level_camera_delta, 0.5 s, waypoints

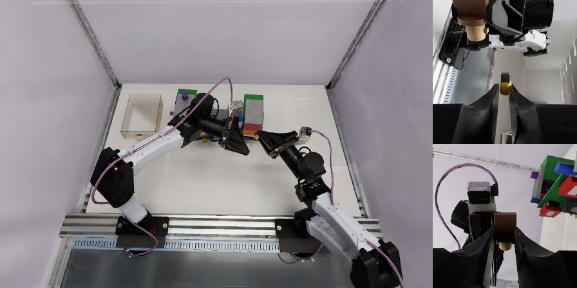R 150 680 427, -53 -13 84, 6 98 19, 26. L 91 665 363, 94 16 -29, 9 -97 -23, 13. Camera 956, 0 87 50, 100 1 0

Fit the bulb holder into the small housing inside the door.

R503479499508502507474 L512503519502501497487
